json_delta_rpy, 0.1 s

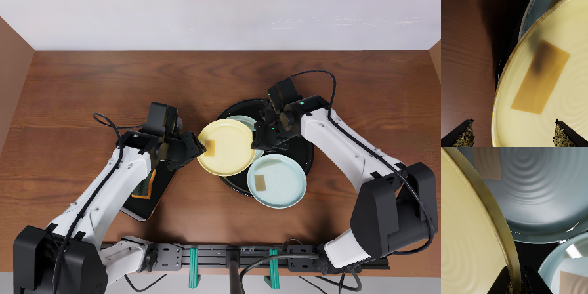R 312 -61 114, -1 43 -90, -1 -90 -43, 4. L 284 111 127, 21 -45 -87, 38 -78 49, 49. Camera 63 32 797, 34 1 -94, 1 -100 -1

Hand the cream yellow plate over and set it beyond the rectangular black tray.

{"right": {"grip": 0.00}, "left": {"position": {"x": 0.1, "y": -1.4, "z": -2.3}, "grip": 0.53}}
